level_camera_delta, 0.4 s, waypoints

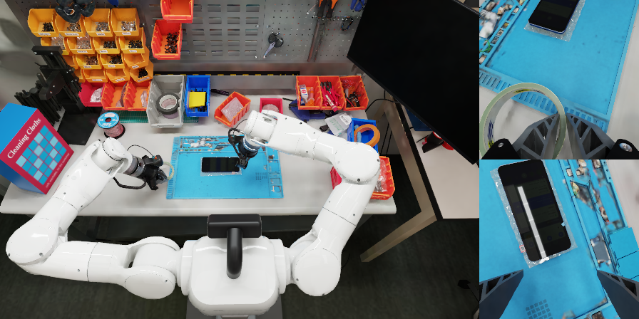R 31 1003 644, -19 95 23, 31 -17 93, 79. L -286 1029 554, 44 88 18, 38 0 -92, 7. Camera 1087, 1 85 53, 100 -1 0

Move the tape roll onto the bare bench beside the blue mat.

R457504504490485488500 L451519497500499498493
